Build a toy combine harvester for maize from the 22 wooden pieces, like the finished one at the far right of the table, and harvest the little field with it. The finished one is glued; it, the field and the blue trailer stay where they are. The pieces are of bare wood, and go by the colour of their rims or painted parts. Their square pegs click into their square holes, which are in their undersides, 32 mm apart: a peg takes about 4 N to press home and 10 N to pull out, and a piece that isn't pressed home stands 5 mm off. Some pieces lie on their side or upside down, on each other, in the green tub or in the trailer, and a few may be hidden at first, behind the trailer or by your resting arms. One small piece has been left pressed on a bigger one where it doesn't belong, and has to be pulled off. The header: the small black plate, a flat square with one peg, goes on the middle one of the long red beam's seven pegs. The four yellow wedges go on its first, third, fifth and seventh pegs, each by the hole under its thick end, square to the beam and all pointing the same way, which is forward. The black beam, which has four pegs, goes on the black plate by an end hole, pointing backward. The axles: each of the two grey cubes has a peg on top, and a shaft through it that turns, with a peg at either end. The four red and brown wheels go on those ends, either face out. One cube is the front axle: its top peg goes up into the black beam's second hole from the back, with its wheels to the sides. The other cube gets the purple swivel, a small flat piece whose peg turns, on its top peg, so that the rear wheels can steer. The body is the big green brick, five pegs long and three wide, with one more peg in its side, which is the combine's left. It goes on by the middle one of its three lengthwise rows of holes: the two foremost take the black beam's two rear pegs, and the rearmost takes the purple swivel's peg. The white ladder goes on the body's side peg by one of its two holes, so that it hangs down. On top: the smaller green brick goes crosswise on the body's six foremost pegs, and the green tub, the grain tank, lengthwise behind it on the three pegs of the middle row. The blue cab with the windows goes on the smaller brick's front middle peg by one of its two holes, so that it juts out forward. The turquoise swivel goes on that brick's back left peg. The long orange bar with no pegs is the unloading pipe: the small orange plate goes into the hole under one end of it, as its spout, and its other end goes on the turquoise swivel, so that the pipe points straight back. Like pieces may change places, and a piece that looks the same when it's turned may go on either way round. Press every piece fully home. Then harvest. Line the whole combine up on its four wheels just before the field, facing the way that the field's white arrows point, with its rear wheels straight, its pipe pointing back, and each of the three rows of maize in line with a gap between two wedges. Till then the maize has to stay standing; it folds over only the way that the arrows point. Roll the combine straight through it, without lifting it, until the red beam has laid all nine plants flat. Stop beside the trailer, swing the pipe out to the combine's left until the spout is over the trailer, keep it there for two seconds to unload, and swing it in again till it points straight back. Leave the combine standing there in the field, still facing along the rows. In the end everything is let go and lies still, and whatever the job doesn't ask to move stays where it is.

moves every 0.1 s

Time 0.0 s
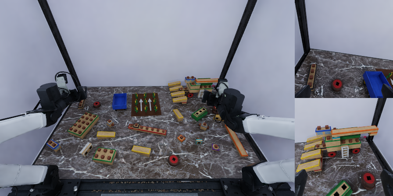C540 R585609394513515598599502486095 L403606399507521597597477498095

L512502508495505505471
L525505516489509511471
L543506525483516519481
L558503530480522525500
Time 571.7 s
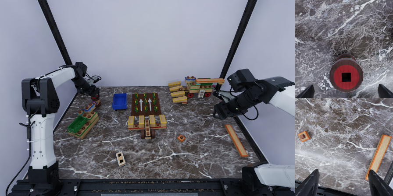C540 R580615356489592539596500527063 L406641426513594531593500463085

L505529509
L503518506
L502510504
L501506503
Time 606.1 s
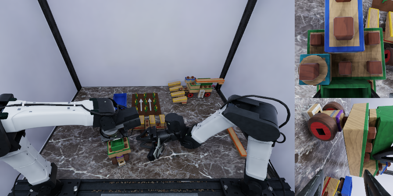C540 R484639338404528495472404506051 L460629343488587547596499527052

L497504499
L498502500
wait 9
L500492500
L500483500
L500483500
L502483501
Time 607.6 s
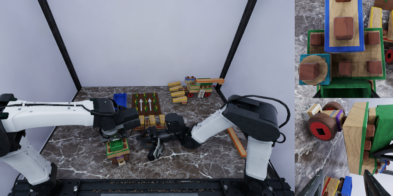C540 R484639338404528495472404506051 L459629342486587547596501527052

L503487501501501498490
L502491501
L503494501
L503497501502500498490
L502497501
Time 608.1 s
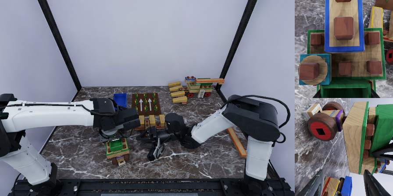C540 R484639338404528495472404506051 L458629342485587547596502527052

L502495501
L503493501
L503493501
L502493501
L502493501
L502493501
L502494501
L502494501
L502494502
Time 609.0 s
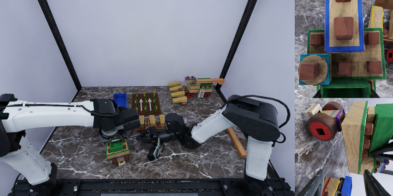C540 R484639338404528495472404506051 L459629342486587547596502526052

L502494502
L501494502
L501494502
L501494502
L502494502
L502496502
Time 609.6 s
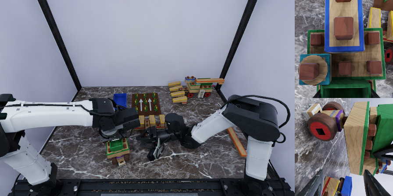C540 R484639338404528495472404506051 L459628342487587548596500526052

L501498502
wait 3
L499501500
L498501501
L498501501
L498502501
L498502501
L498502500
L499502500
L499502500
L499502500
L499502500
L499502500
L499502500
L499502500
L499502500
L498502499
L498502499
L498502499
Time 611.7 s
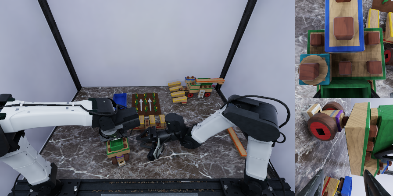C540 R484639338404528495472404506051 L459628343487587548596500526052

hold
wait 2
L500501500
L500503500
L500503500
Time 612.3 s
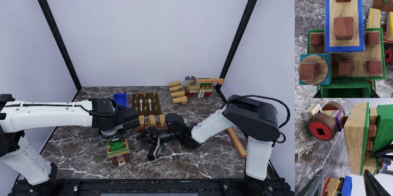C540 R484639338404528495472404506051 L459628342487587548597500526052

L500502500
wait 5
L500502500
L500504500
L500504500
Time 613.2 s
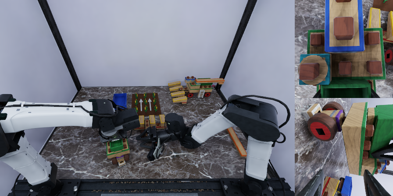C540 R484639338404528495472404506051 L459629342487587548597500526052

L500503500
L500503500
L501503500
L501503500
L501503500
L500502500
L500502500
L500502500
L500502500
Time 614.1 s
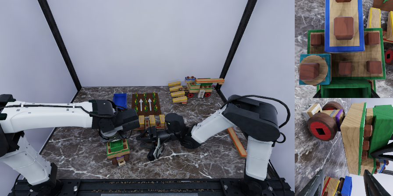C540 R484639338404528495472404506051 L459630342488587548597499526052

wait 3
L501501500
L501502499
L501503499
L501504499
L499509498499500502490
L497514497499500503490
L495514496499497503490
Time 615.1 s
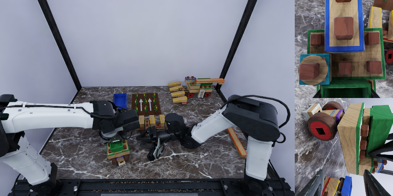C540 R484639338404528495472404506051 L459631343487587548596500526052

L494511496499494503490
L497509497499501503490
L501508499499508503490
L500507499499506503490
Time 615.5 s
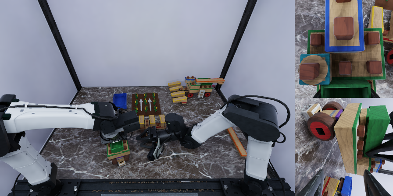C540 R484639338404528495472404506051 L459632343487586549597500526052

L497506497499501503490
L497500497499498501490
L499493498500498499490
L500493499
L500494499
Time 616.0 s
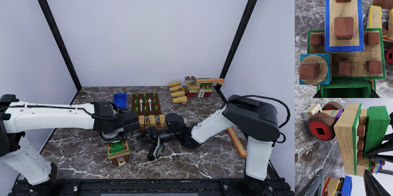C540 R484639338404528495472404506051 L459632343487586549597500525052

L501494499
L501494499
L501494499
L501494499
L501494499
L502494499
L502495500
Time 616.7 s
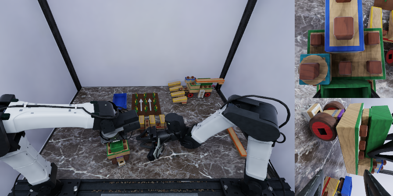C540 R484639338404528495472404506051 L459631343487586548596500526052

L501497500
hold
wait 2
R509491508500502501500 L500488500
R518482516500503502500 L500477500
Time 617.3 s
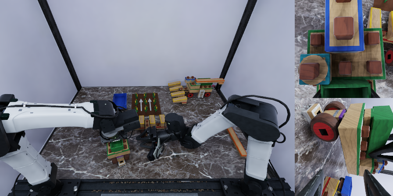C540 R485639338404528496472404506051 L459629343487586549596500526052

R537479528500506503500 L505461501500501500490
R554480536500508504500 L510451502499502500490
R567493534499509503500 L525464506497505501490
R569502528499507503500 L538484509494509504490
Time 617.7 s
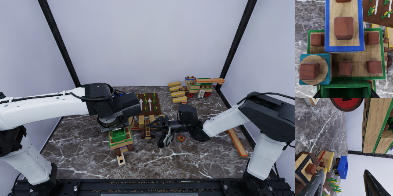C540 R500633352403524509477403509051 L465613345493586551596493526052

R570505519501506504500 L549509510491512507490
R570503515503506506500 L556521510489514507490
R559511507504504506500 L558523510489515504490
R547519501505503506500 L557521511490515502490
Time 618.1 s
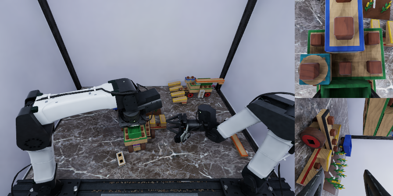C540 R522636360404520521482402511051 L482616349494589545599499515052

R531523494505500504500 L549521510492514501490
R522526490504498503500 L541521508493512501490
R512512491504497503500 L526524503494510501490
R507502493504497503500 L517524500495507501490
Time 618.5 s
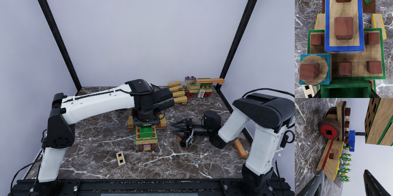C540 R528643360404518523484402510051 L494621352497591542600500506052

R504497493503497502500 L511521496496505500490
R504500492 L510521494497503500490
R504503492 L510522492497503500490
R504504493 L509521491497503500490
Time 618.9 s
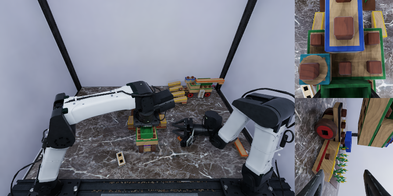C540 R528642359404516522485401507051 L494623352497591541600501505052

R504504494 L509519492497502499490
R502503496 L509516492497503499490
R501502498 L509514493497502499490
L509512494497502499490
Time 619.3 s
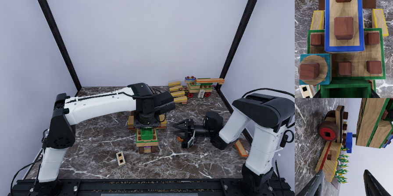C540 R529643358404516521485401508051 L494624351497591541600501505052

L508512494497502499490
L508512494497502499490
L507512494497502499490
L505511496
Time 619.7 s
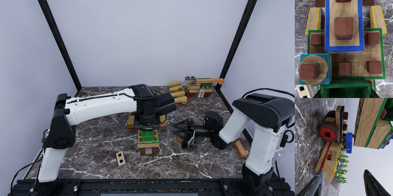C540 R529643358404516521485401507051 L496626350499592540600500504052

L503507498
L501503500
hold
L499498501
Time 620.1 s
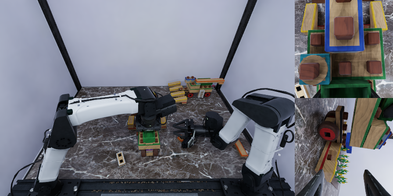C540 R529643358404516521485401507051 L497628350499592538600500504052

L498498501
L498498501
L498500499
L498502498
L498504497
L499503497
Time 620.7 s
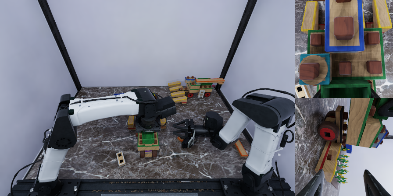C540 R529643358404516521485401507051 L496630349497593538600502503052

L501500497
L502496498502500498490
L500495497
L499495497
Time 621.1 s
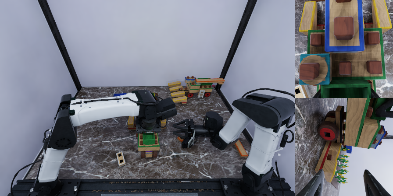C540 R529643358404516521485401507051 L497631349498592539600501503052

L499495497
L499495497
L499495497
L499495497
L499495498
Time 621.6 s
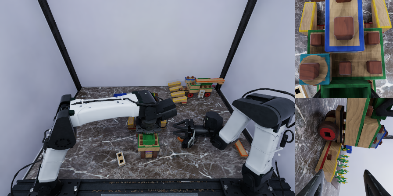C540 R529643358404516521485401508051 L497631349498592539600501503052

L499495498
L499495499
L498495500
L498495500
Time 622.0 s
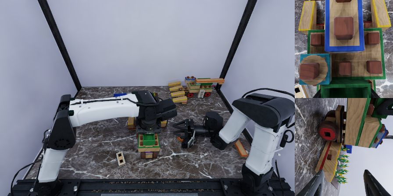C540 R529643358404516521485401508051 L497631348498592539600501503052

L498496501
L499497501
L499498502
hold
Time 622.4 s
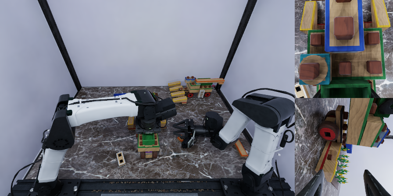C540 R529643358404516521485401508051 L496630348498592539600501503052

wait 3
L500502501
L500504501
L500504501
L501503501
L502501502
L503500502
L503500502
L503500502
L503500502
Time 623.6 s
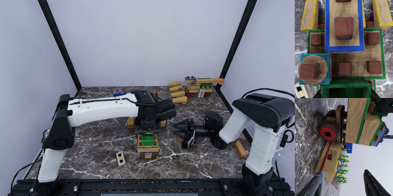C540 R529643358404516521485401508051 L496631348498592539600501503052

L502500502
L501501502
L500501501
hold
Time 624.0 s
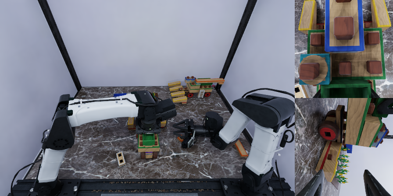C540 R529643358404516521485401508051 L496631348499592539600500503052

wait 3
L499501500
L499502500
L499502500
L499502500
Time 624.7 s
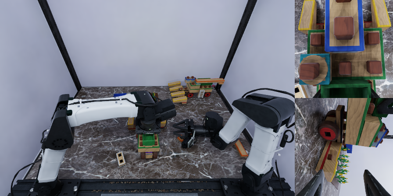C540 R529643358404516521485401508051 L496631348499592539600500503052

L500502500
L500502500
L500502500
L500502500
L500502500
L500502500
L500503500
L500505500
L500505500
L500505500
L500505500
L499505500
L500504500
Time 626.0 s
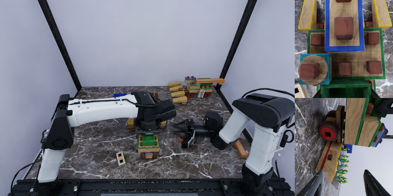C540 R529643358404516521485401508051 L496631348499592539600500503052

L500503500
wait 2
L499506495497500501490
L497512491494500503490
L495519486491500504490
L493525481488501505490
L491531477485501506490
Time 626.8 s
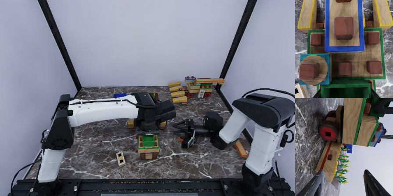C540 R529643358404516521485401508051 L496632348499592540600500503052

L490536472482501508490
L489541468479501509490
L487546464477501510490
L487546464477501510490
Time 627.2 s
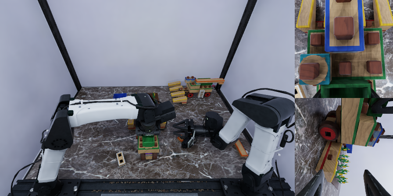C540 R529643358404516521485401508051 L496633348499592539600500503052

L487544465477501510490
L487542465478501510490
L487542465478501510490
L489534472482501508490
L492525478486500506490
L494517485490500504490
L496508491494500502490
L498500497498500501490
L501492502501499499490
L501493502
L501493502
L500493502
L500493501
L500493501
L500493501
L501493502
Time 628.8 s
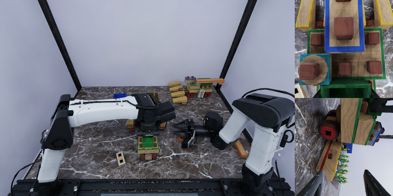C540 R529643358404516521485401508051 L496633348498592539600501503052

L502493502
L503495502
L504498502
L504499502
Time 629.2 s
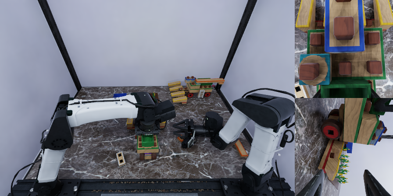C540 R529643358404516521485401508051 L495632348498592539600501504052

L503500502
L503500502
L503500502
L503500502
L503500502
L502500501
hold
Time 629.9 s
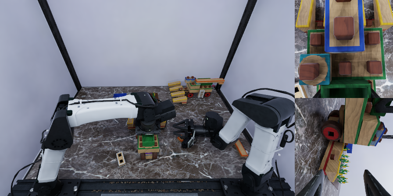C540 R529643358404516521485401508051 L496632348499592539600500504052

hold
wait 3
L498503497502500500490
L496504494
L495506492503500500490
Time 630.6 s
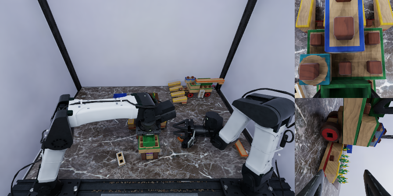C540 R529643358404516521485401508051 L497633348499592540600499504052

L493504491503500501490
L493500490505500501490
L493500490504499500490
L493501490505499500490
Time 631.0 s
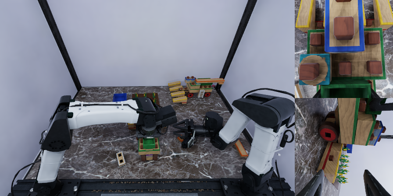C540 R529643358404516521485401508051 L497634347499590544600500504052

L493501490505499500490
L493501490505499500490
L493501490505499500490
L493500491503499500490
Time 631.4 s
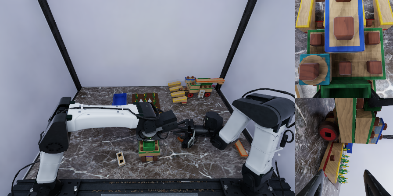C540 R529643358404516521485401508051 L497635345498587549600500504052

L493499493
L493498494
L493498494
L492498494
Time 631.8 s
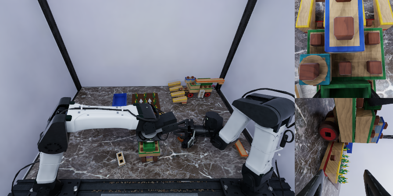C540 R529643358404516521485401508051 L497635345499587550600499504052

L493498495
L494499496
L495499499
L496499499
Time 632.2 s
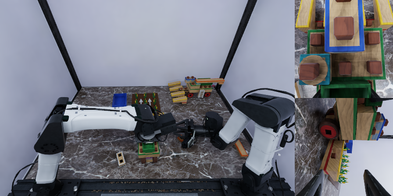C540 R529643358404516521485401508051 L496635344499587550600498505052

L497499500
L497499500
L497499500
R500500500500500500536 L497499500500501502521
R500500500500500500536 L498499500500501501521
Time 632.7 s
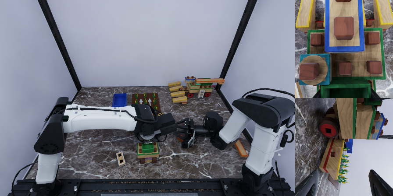C540 R529643358404516521485401508075 L495634344499586551600499505061

R500500500500500500522 L500499500500501501520
L501507497497501501500
L502518495495501503500
L502520494495501504500
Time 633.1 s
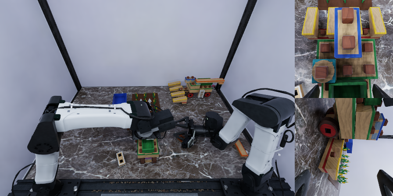C540 R529643358404516521485401508087 L495630345501584554600496505071

L502520494495501504500
L502518495495501503500
L501513495496501502500
L501491488
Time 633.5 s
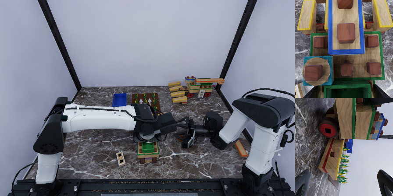C540 R529643358404516521485401508087 L495634344498586551600499504071

L500473482
L504450475500500498500
L504434471500499497500
R490489510496500499500 L499428487499498495500
